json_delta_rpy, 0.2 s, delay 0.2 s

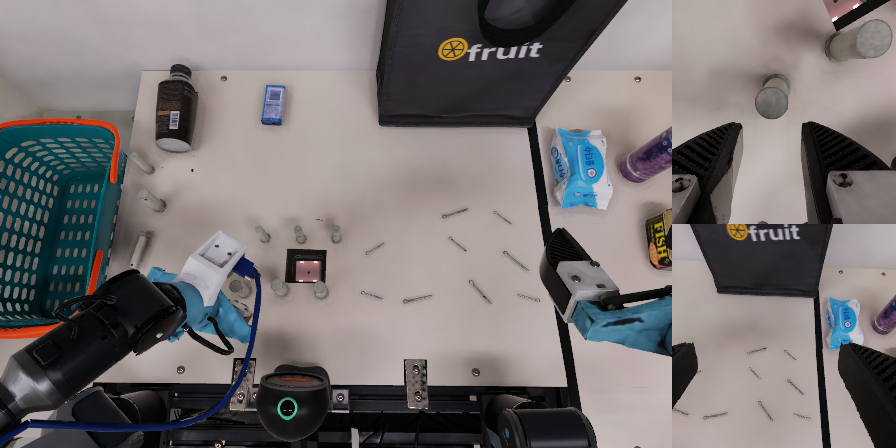R 199 -282 332, 77 2 -64, 4 -100 2, 96. L 170 156 59, 14 -7 -99, -51 -86 -1, 38. Camera 107 -24 691, 29 1 -96, 1 -100 -1

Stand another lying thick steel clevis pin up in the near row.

{"left": {"position": {"x": 4.6, "y": -2.6, "z": -2.6}, "rotation": {"roll": -0.1, "pitch": -0.6, "yaw": -0.1}}}
